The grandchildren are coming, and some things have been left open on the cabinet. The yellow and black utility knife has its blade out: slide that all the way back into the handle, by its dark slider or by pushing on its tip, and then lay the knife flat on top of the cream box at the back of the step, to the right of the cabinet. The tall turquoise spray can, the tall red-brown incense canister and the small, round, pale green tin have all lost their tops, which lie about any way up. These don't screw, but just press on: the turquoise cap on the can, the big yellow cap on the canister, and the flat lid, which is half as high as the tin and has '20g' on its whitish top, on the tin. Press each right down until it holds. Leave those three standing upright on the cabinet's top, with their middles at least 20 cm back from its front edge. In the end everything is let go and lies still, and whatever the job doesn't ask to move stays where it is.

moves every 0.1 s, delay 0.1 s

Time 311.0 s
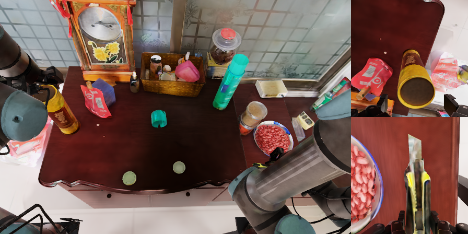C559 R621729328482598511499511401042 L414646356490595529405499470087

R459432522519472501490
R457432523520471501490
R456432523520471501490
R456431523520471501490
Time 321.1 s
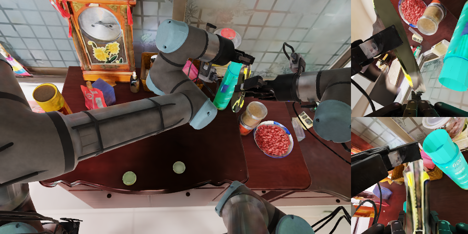C559 R565639359438568539576564509041 L575626380585545527453544576000

L500500500
L501500501
L501499502
L500499503
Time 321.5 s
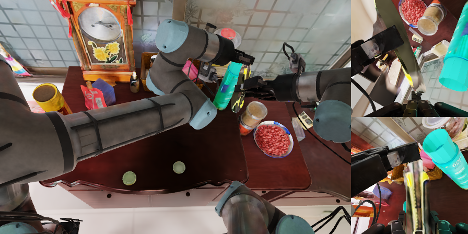C559 R565639359438568539576564509041 L575625379585546526453544576000

L499499503
L500495508501499500540
L502491512501499500540
L504487517501499500540
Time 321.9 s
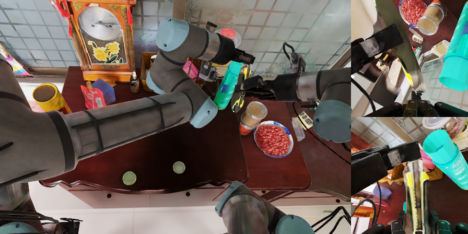C559 R565639359438568540576564509041 L575625380585546526453544576000

L505484521500500500540
L504487518500500500540
L503491513500500500540
L501495508500500500540
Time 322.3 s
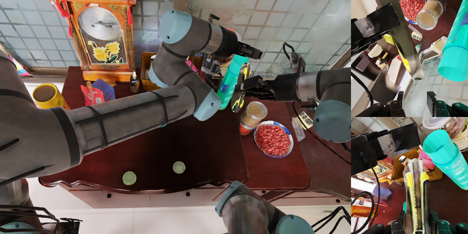C559 R565639359438568540576564509041 L576622384585546527453544576040

L500498504500500500540
L499499503500500500537
L499500502500500500523
L499500501500500500510
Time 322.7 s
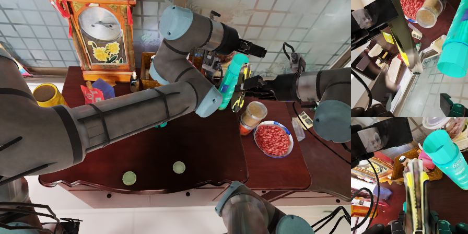C559 R565639359438568540576564509041 L577621385585545527453544577079

L499500501500500500507
hold
hold
hold
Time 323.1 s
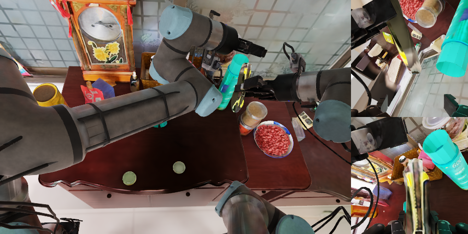C559 R565639359438568540576564509041 L576621386585545527453544577088

L494493499498499504500
L488485498496498509500
L477473497493496516500
L468461497491495522500
L462454496490494526500
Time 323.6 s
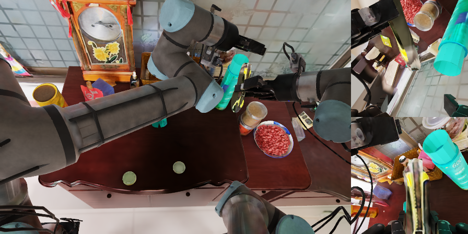C559 R565639359438568539576564509041 L574618386581552526449543574088

L458450495489494529500
L460453494490494526500
L464458494491495523500
L474470494494496516500
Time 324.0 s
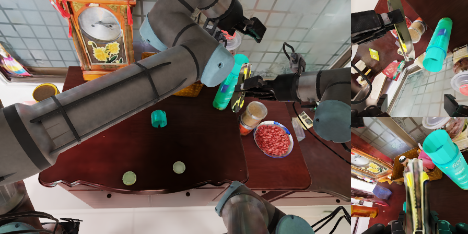C559 R565639359438568539576564509041 L565608386566571525436535568087

L483480496496498510500
L491488497498499506500
L496493498
L498496498
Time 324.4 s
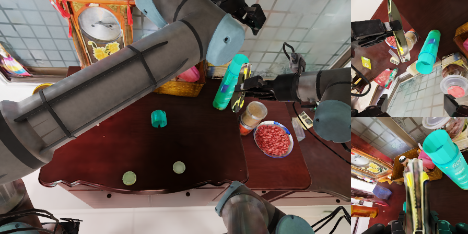C559 R565639359438568539576564509041 L560602385557579524431531565087

L500498498
hold
hold
hold
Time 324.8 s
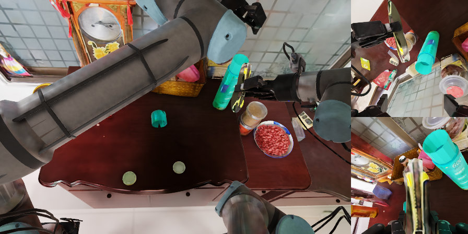C559 R565639359438568539576564509041 L560602385556579524430530565087

hold
R502500502499501500490
R508500507497503500490
R517501516493506500490
R529504527488509500490
R542508539483513500490
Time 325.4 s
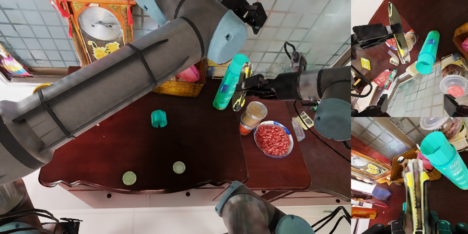C559 R566639361439569539576564506041 L560601385556579524430530565087

R554513551478517500490
R565520562474521499490
R576529573471525498490
R585540582469528497490
